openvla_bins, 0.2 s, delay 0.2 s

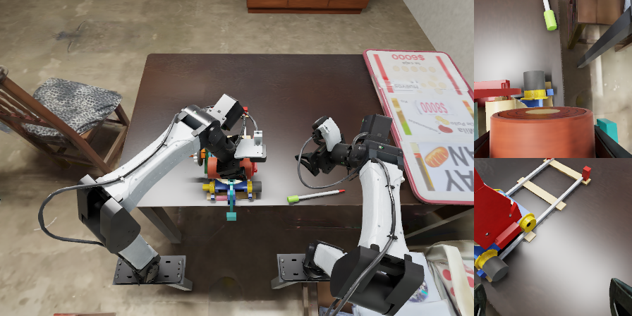R 209 -25 723, -57 -16 81, 71 -60 38, 85. L 18 28 710, 48 46 74, -2 86 -52, 61. Camera 843, 2 -51 -86

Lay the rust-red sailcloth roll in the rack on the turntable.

128 128 128 128 128 128 224 129 123 137 128 128 128 52
